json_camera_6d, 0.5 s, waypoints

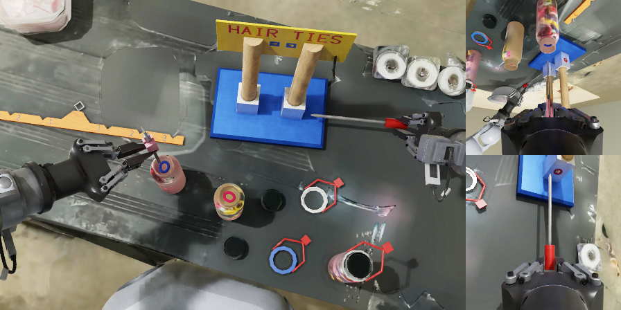R 324 -60 1111, -26 -27 93, 9 -96 -25, 18. L -128 -8 870, 74 -29 61, -49 -85 20, 11. Camera 1134, 0 -22 -98
{"right": {"position": [0.324, -0.060, 1.111], "rotation": [-0.961, -0.016, -0.275, 0.089, -0.963, -0.254], "gripper": 0.018}, "left": {"position": [-0.128, -0.008, 0.870], "rotation": [-0.455, 0.449, 0.769, -0.495, -0.845, 0.201], "gripper": 0.011}}

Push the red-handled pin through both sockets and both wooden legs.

{"right": {"position": [0.322, -0.077, 1.114], "rotation": [-0.961, 0.002, -0.275, 0.090, -0.942, -0.322], "gripper": 0.000}, "left": {"position": [-0.127, -0.008, 0.870], "rotation": [-0.456, 0.448, 0.769, -0.494, -0.846, 0.200], "gripper": 0.000}}
